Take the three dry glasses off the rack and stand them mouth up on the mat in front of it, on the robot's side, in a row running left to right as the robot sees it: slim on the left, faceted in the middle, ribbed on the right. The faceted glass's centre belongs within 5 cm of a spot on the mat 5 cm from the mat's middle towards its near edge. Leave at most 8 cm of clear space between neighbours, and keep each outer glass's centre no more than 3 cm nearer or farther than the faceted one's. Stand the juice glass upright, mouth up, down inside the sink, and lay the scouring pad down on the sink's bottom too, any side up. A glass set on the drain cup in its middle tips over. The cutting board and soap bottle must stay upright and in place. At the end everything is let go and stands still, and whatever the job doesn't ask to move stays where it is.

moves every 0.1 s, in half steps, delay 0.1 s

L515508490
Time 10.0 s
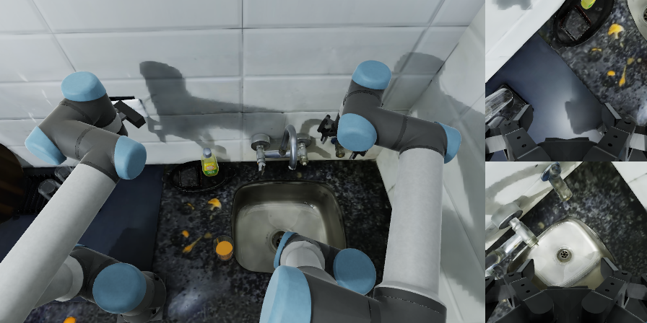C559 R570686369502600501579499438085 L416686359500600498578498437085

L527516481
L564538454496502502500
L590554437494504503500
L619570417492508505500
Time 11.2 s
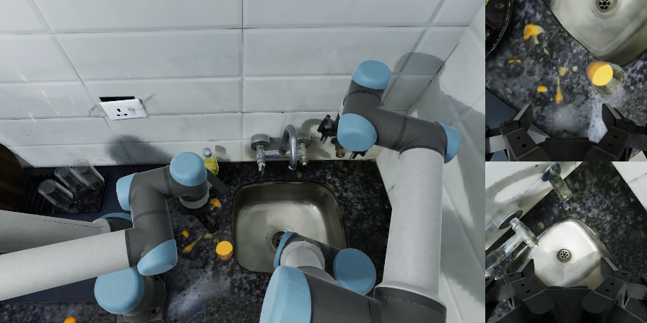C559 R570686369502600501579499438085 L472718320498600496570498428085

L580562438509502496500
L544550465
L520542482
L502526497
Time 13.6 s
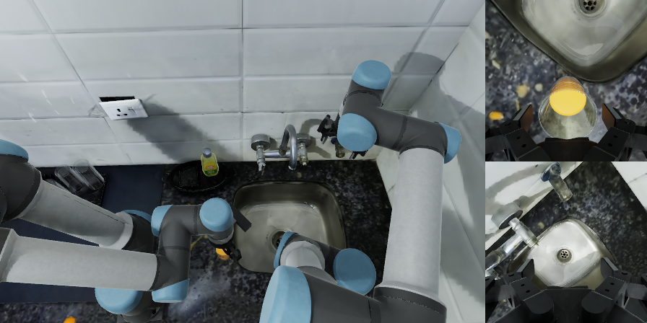C559 R570686369502600501579499438085 L483741311500600500569500428083

L500498500500500500462
L502498501501500498477
L503498499501500498484
L503500499500500500484
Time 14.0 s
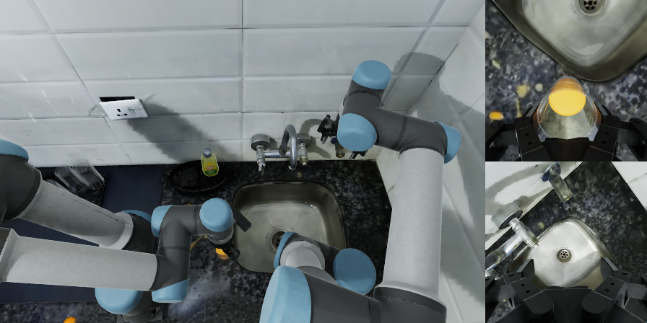C559 R570686369502600501579499438085 L483741311500600500569500428062

L500500500500500500484
hold
hold
hold
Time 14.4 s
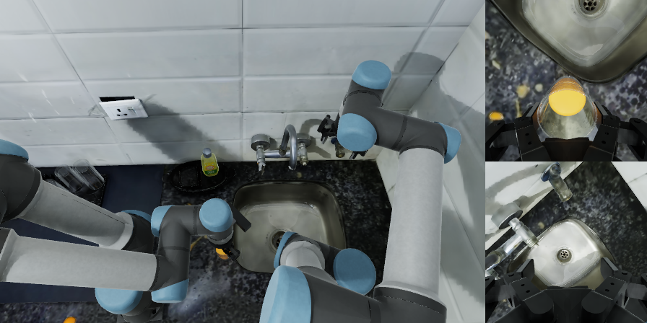C559 R570686369502600501579499438085 L483741311500600500569500428062

hold
L500488500
L500478500
L506456501
L510444503
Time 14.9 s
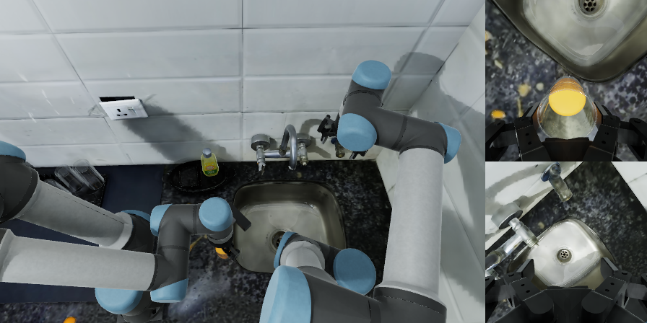C559 R570686369502600501579499438085 L483738311500600500569500428062

L527452513500502500490
L541472522
L572508543500508500490
L594530558500510500490
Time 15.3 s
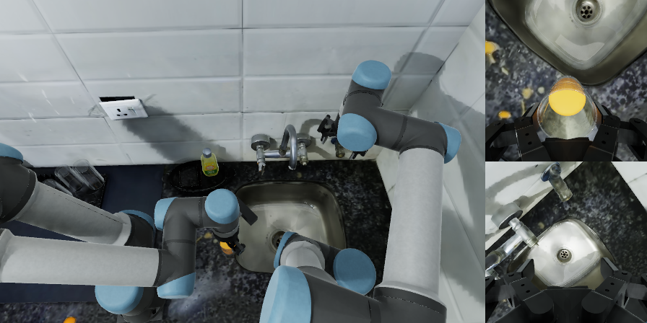C559 R570686369502600501579499438085 L490731315500600500568500427062

L595560572500512500490
L580574573500510500490
L555600576500510500490
L544616579500508500490
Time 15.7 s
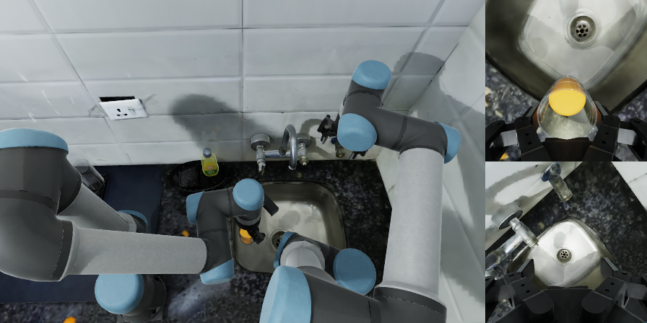C559 R570686369502600501579499438085 L505744328500600500562500422062

L528630582500508500490
L525630580500508500490
L520628577500508500490
L519626574500508500490
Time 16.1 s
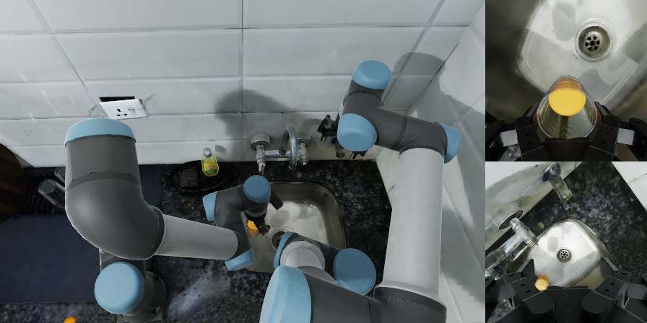C559 R570686369502600501579499438085 L510768342500600500558500419062

L513608561500506500490
L509594547500506500490
L504562525
L502546513
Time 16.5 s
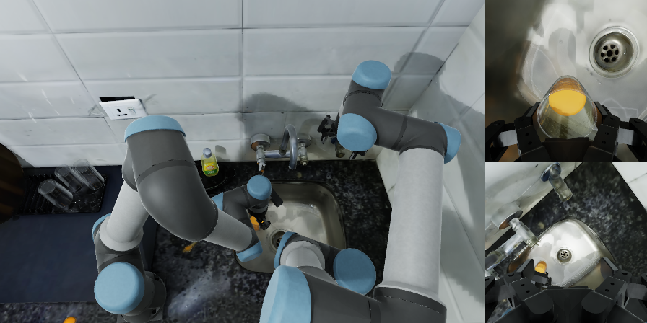C559 R570686369502600501579499438085 L512785351500600500555500417062

L499520502
L499510502
hold
hold
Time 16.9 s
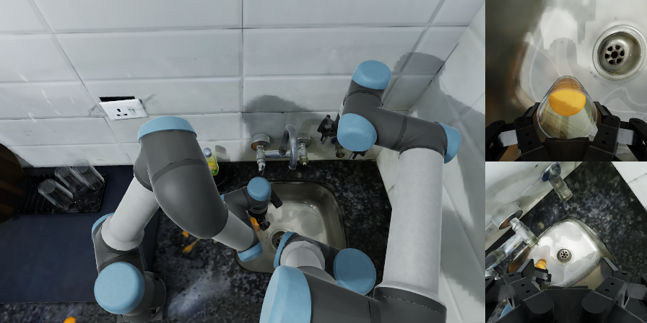C559 R570686369502600501579499438085 L512788351500600500555500417062

L499508502
L499514502
L500518500
L500518500
L500516500
L500512500
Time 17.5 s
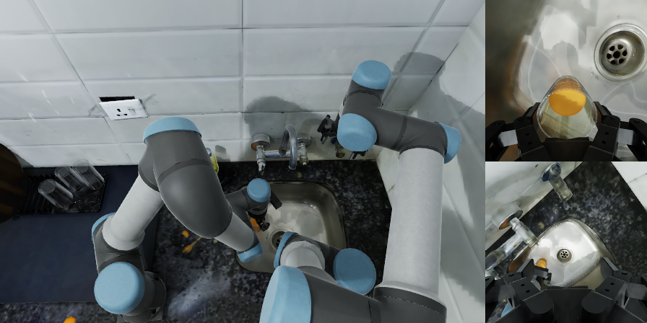C559 R570686369502600501579499438085 L512791351500600500555500417062

L502506501500500500520
L502502501500500500520
L502500501500500500520
L498500499500500500512
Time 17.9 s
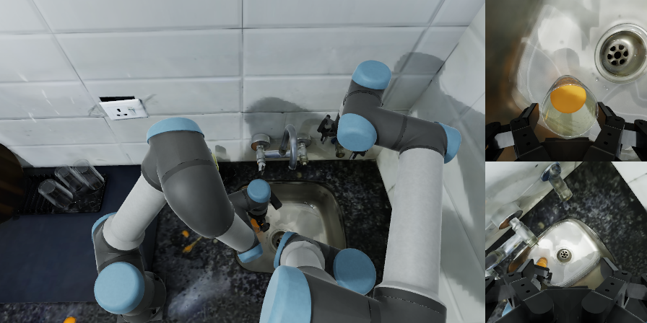C559 R570686369502600501579499438085 L512792351500600500555500417081

hold
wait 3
L500484500
L500468500
L496440500500514500500
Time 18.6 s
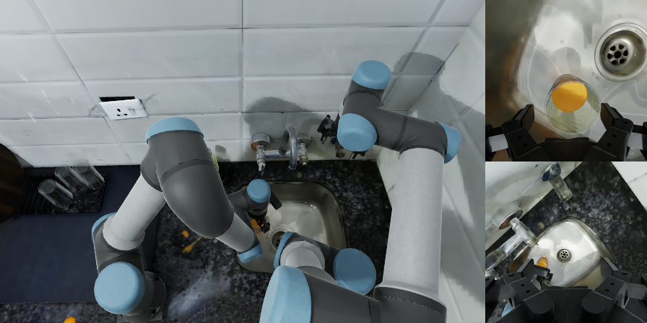C559 R570686369502600501579499438085 L512789351500600500555500417082

L491426499501528498500
L481420501504554493500
L476426502505570491500
L467432504508576491500
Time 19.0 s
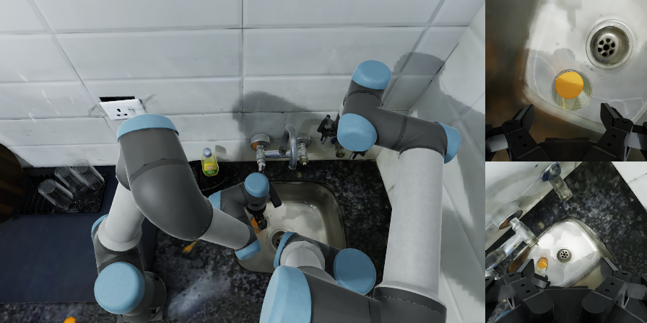C559 R570686369502600501579499438085 L510776351503600501530500405082

L466434506512570491500
L453424512514544488500
L443412518515524486500
L428414527507482488494
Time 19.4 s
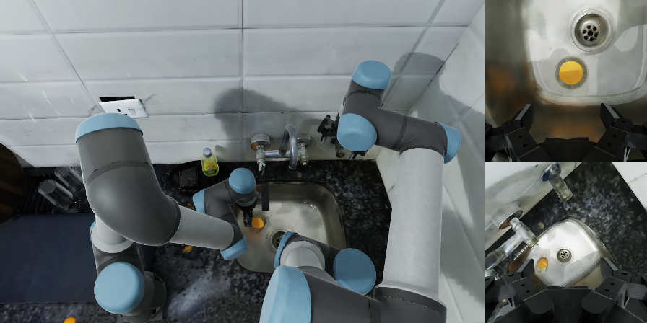C559 R570686369502600501579499438085 L502763353511599507498507400082

L419430531498454492494
L403446538489418498494
L392454541489402503500
L383460545494388503500
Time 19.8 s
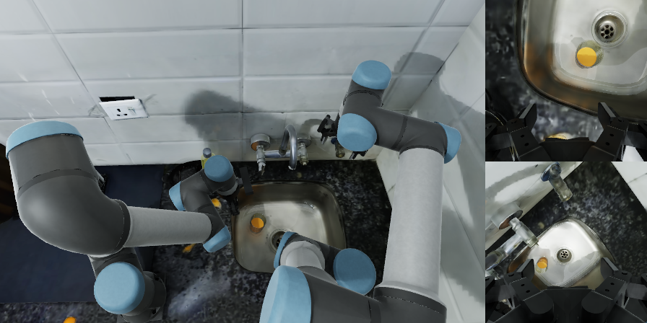C559 R570686369502600501579499438085 L486752359510599508538504408076

L384462548500386500500
L383464549505386496500
L382464551510386494500
L391468547512398491500
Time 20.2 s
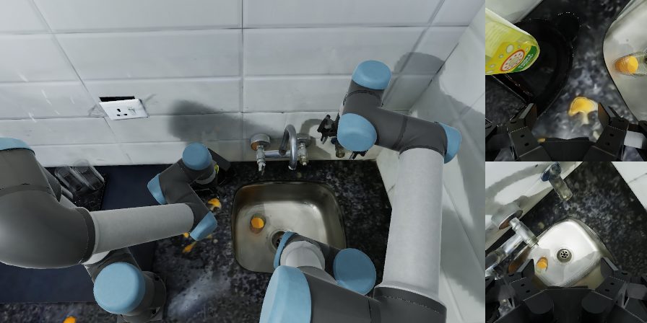C559 R570686369502600501579499438085 L465745368503599515589504455076

L401472542514408492500
L426484531511432493500
L444492525510446494500
L468508516506472497500
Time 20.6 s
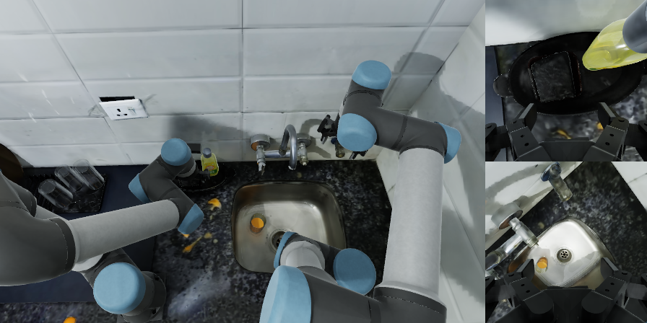C559 R570686369502600501579499438085 L450742374499597523600501502076

L481516512504486498500
L492516505
L496508502
hold
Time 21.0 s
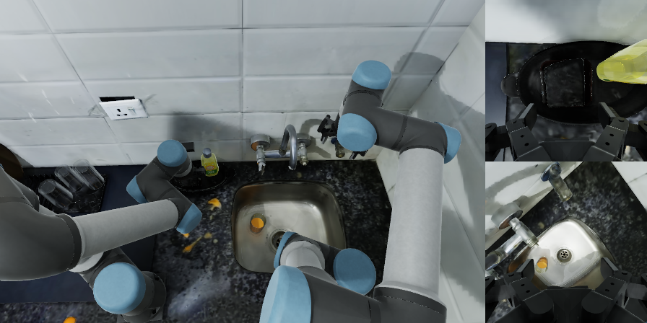C559 R570686369502600501579499438085 L448744376498597524600500508076

hold
L498510499
L497518501
L497536505
L497548510
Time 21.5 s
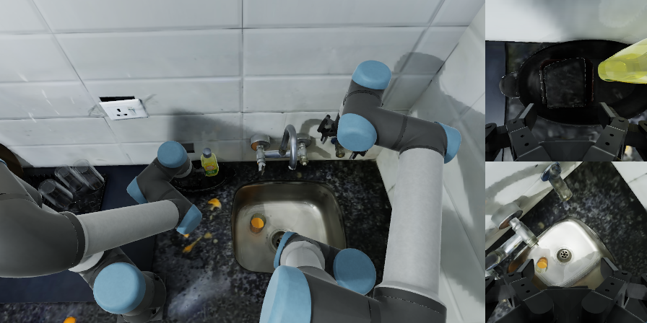C559 R570686368502600501579499438085 L448746376498597524600500508076

L497550510
L498542508
L497528505
L498522503
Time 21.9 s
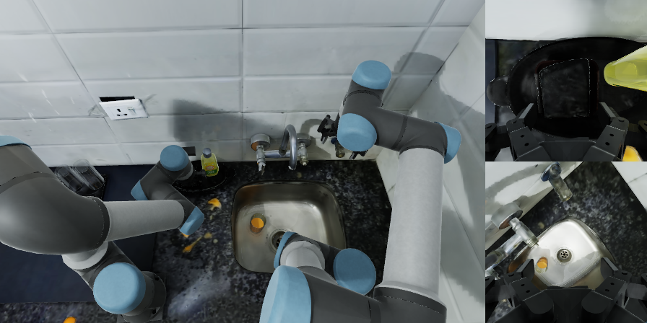C559 R570686368502600501579499438085 L448754378498597524600500508076

L497514501
L500512500
L498506499500500500473
L498502499500500500473
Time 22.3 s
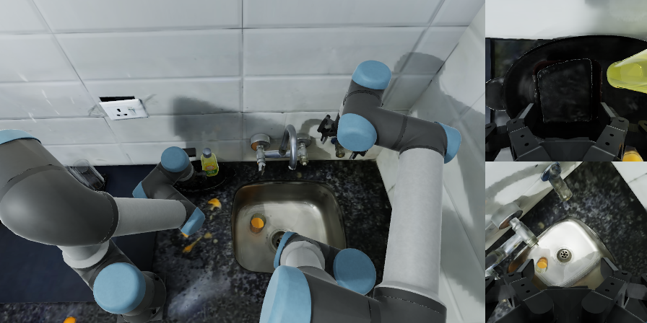C559 R570686368502600501579499438085 L448756379498597524600500508074

L498500499500500500475
L500500500500500500489
L501502498499500502492
L501502498499500502492
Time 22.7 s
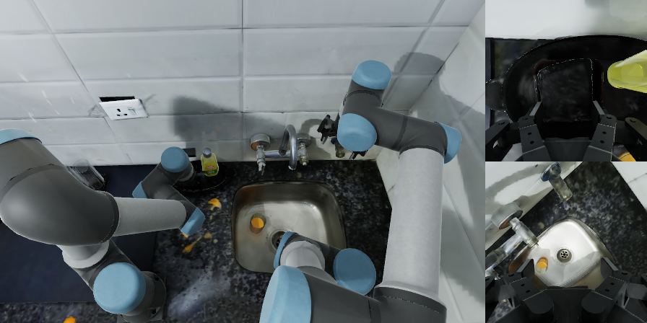C559 R570686368502600501579499438085 L448756379498597524600500508057

L500490496500498500492
L500480493
L502464480497490498490
L505458468494484499490
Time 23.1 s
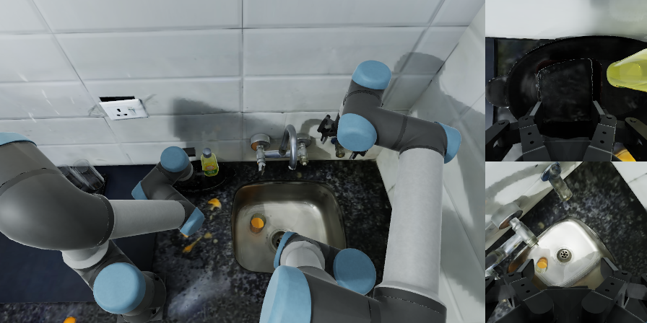C559 R570686368502600501579499438085 L447753377498597524599500510057

L515468444489472496490
L525484426486466496490
L558494421488504497490
L585492427492546498490
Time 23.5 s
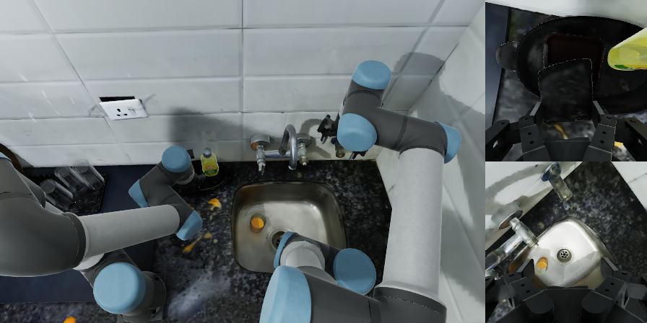C559 R570686368502600501579499438085 L451749366496599516597500526057

L613496434499594497490
L624498439502608497490
L636502443509620496490
L636506446511618497490
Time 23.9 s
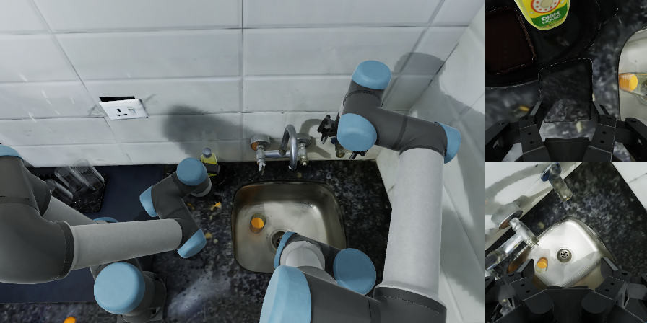C559 R570686368502600501579499438085 L473749355508599515593498463057

L636514443515616497490
L634520442515614497490
L613538441512592500490
L594554444507572504490
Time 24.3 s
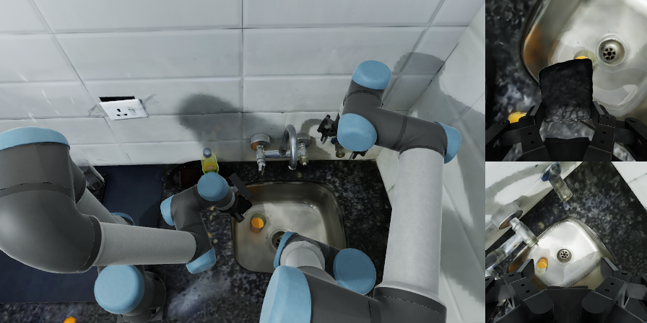C559 R570686368502600501579499438085 L497752345520597514547503412057

L563590440496540511490
L549614436488526516490
L531636432482508519490
L526638432482504522490
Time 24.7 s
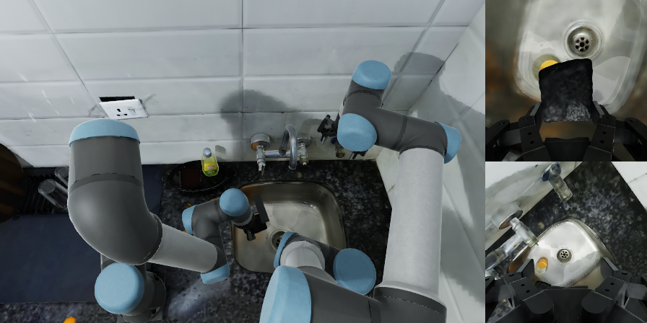C559 R570686368502600501579499438085 L506771333513599505528501404057

L520640442483484525490
L517638452487470527490
L509622473494456522490
L505602484499454518490
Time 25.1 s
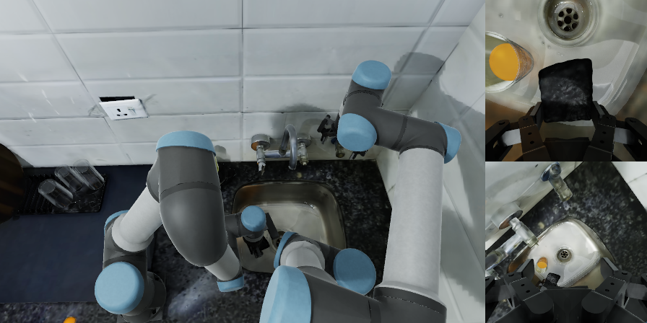C559 R570686368502600501579499438085 L508796324498600497543499410057

L503568495501468510490
L504546498501484505490
L503520499
L503508499
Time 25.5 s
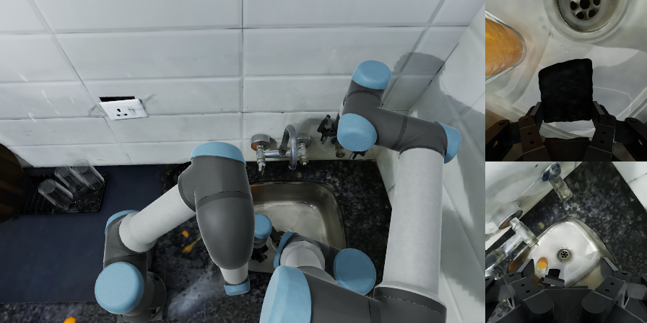C559 R570686368502600501579499438085 L508806324493600498555502417057

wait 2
L503508499
L503516499
L503522499
L503520499
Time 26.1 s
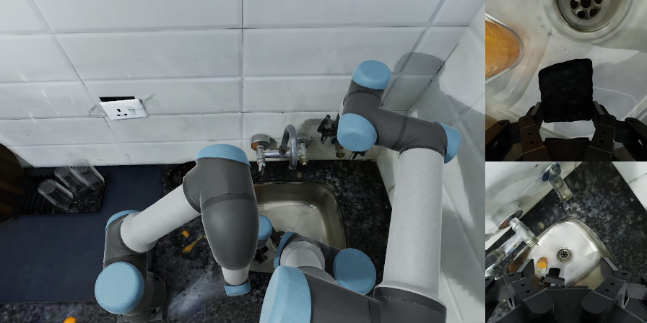C559 R570686368502600501579499438085 L509808324493600498555502417057

L503516499
L502512501
L502506501500500500519
L502502501500500500519
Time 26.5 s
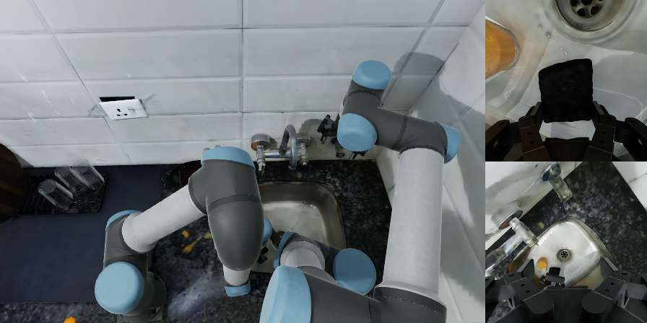C559 R570686368502600501579499438085 L509810324493600498555502417057

L501500498500500500519
L501500498500500500510
hold
hold
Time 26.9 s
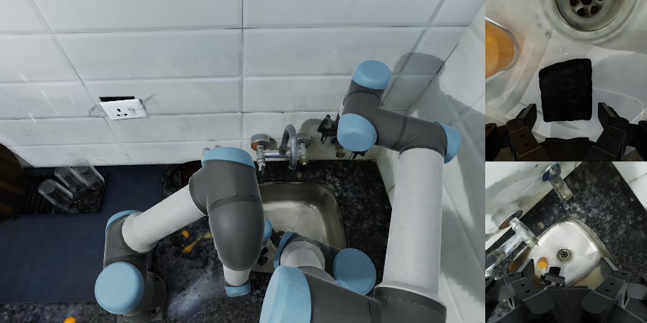C559 R570686368502600501579499438085 L509810324493600498555502417076

hold
L500482500
L500464500
L498414503499508502500
L494380506501516503500
L487342513500532507500
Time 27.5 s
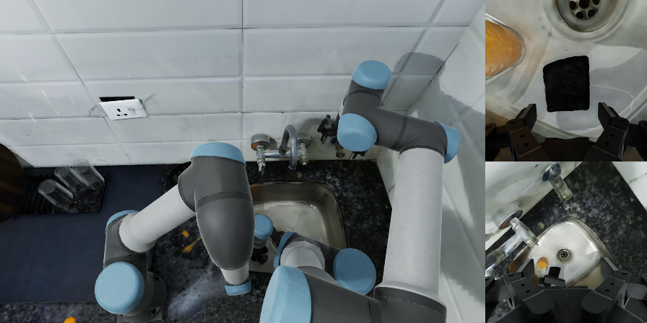C559 R570686368502600501579499438085 L508798324492600498552502414076

L480332518501542510500
L463328527500554516500
L449334531499558521500
L418358540499564530500
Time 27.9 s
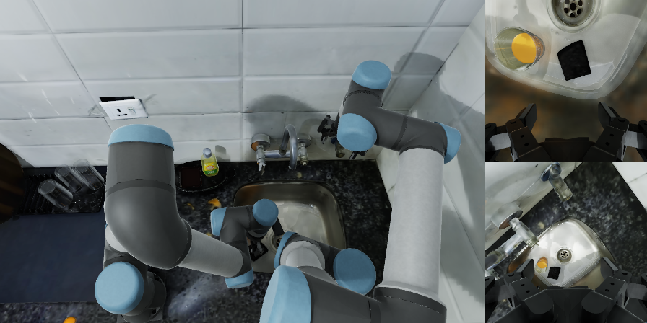C559 R570686368502600501579499438085 L502768328482598501523506403076

L399376545498568536500
L369406553494574545500
L356420555491578550500
L342438556485578556500
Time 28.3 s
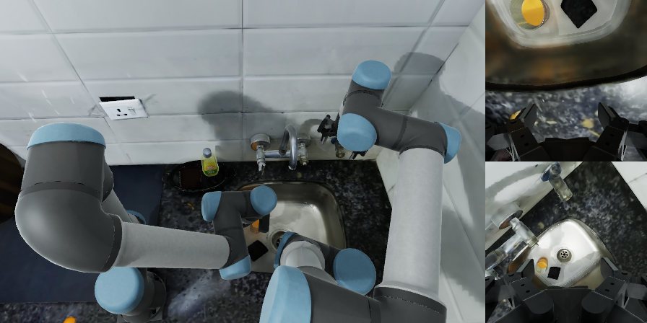C559 R570686368502600501579499438085 L480749337459590512477502403076

L337446553482578559500
L333452550474574564500
L331454551469574568500
L331454551462570573500
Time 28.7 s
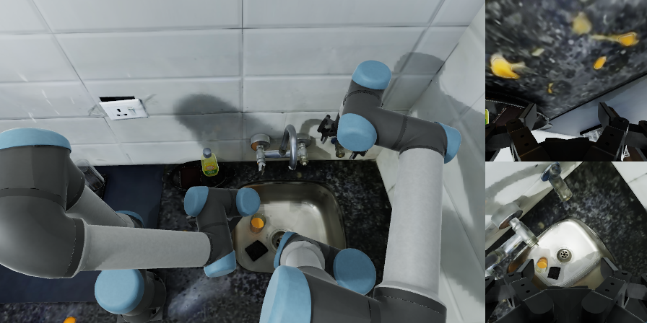C559 R570686368502600501579499438085 L450740346435572526439471426076

L332456549456568574500
L333456548448560581500
L332456545442556582500
L336454543436548585509
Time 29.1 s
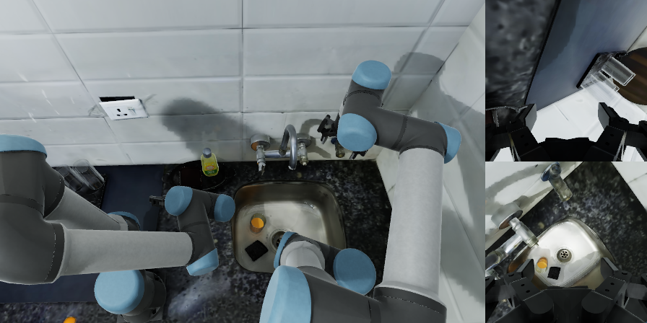C559 R570686368502600501579499438085 L420732355418544537444424467076

L336454538430544587509
L340456536425538588508
L341460534421534586500
L339466533417528581500
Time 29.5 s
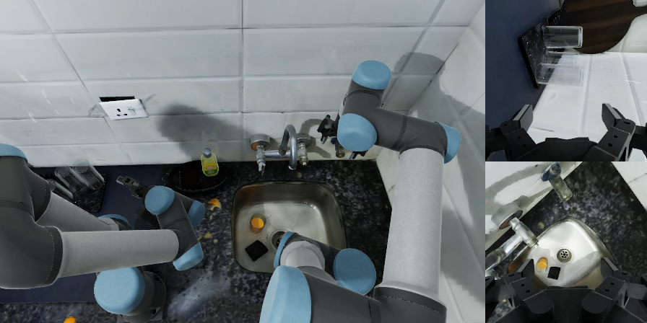C559 R570686368502600501579499438085 L391724362413516546491402518085

L335470533416526580500
L337476525419524575500
L345478518425524572500
L364484506433522567500
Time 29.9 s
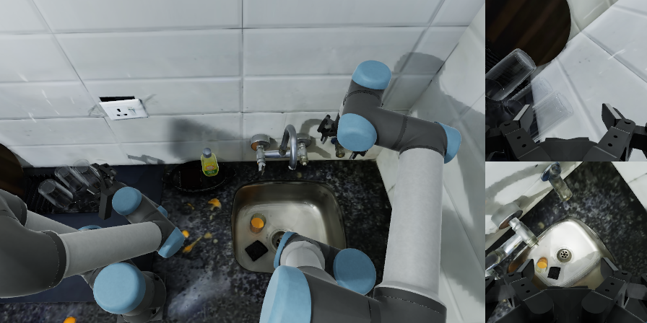C559 R570686368502600501579499438085 L362719367417500556540431560085

L377486500440522567500
L399500482445524563500
L409508470447524562500
L432526451454526554500
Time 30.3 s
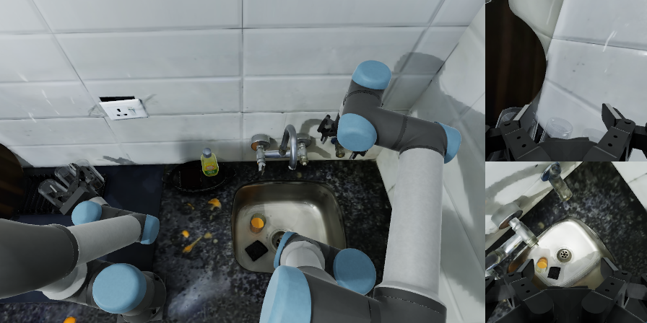C559 R570686368502600501579499438085 L343718365428491569569478569085

L446534442460528548500
L468556440470534531500
L480570444477538519500
L492582451487538499500
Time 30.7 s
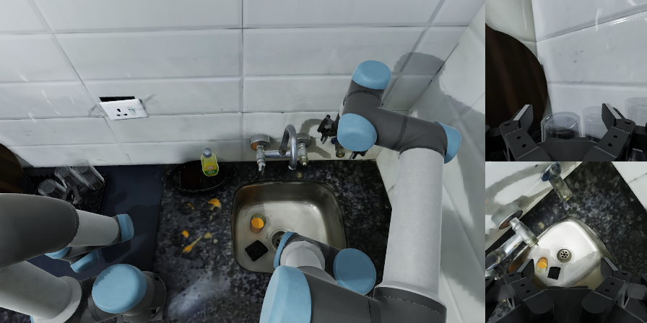C559 R570686368502600501579499438085 L335727355446492584584509554085

L496582456493538489500
L499570467497530482500
L496558475499524481500
L496534495500512488500
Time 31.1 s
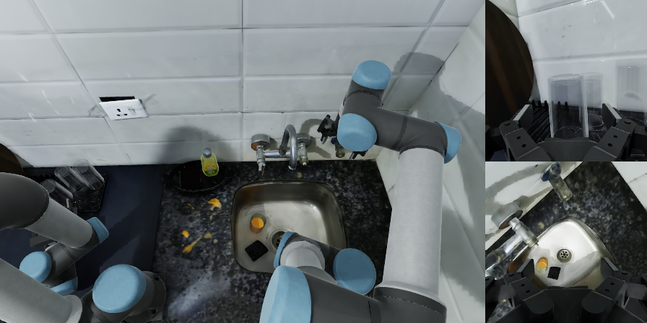C559 R570686368502600501579499438085 L335740349464499593593503536085

L492522509500506493500
L495508513
L496504507
hold
